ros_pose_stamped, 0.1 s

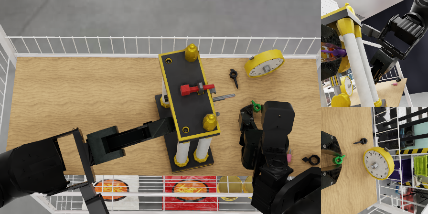R 608 -168 35, 79 -6 -61, -9 -100 -1, 15. L 534 -6 164, 31 -95 4, 29 5 -96, 13. Camera 238 30 1025, 35 0 -94, 1 -100 0
right_pose: {position: {x: 0.6079, y: -0.1677, z: 0.0347}, orientation: {x: 0.897, y: -0.041, z: 0.441, w: 0.014}}
right_gripper: {position: 0.0151}
left_pose: {position: {x: 0.5343, y: -0.0060, z: 0.1641}, orientation: {x: -0.008, y: 0.692, z: -0.688, w: 0.216}}
left_gripper: {position: 0.0125}

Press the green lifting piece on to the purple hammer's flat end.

right_pose: {position: {x: 0.6000, y: -0.1681, z: 0.0555}, orientation: {x: 0.897, y: -0.041, z: 0.440, w: 0.015}}
right_gripper: {position: 0.0087}
left_pose: {position: {x: 0.5342, y: -0.0060, z: 0.1642}, orientation: {x: -0.008, y: 0.692, z: -0.688, w: 0.216}}
left_gripper: {position: 0.0000}
